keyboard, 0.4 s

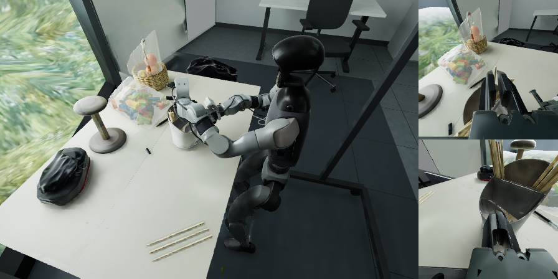R -61 639 705, -91 23 -35, -36 0 93, 0. L -119 527 760, -22 30 93, 98 9 20, 6. Camera 757, 0 72 69, 100 0 0

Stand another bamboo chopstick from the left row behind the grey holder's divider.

L> d5 r7 s25 k3 e2 j3 z7
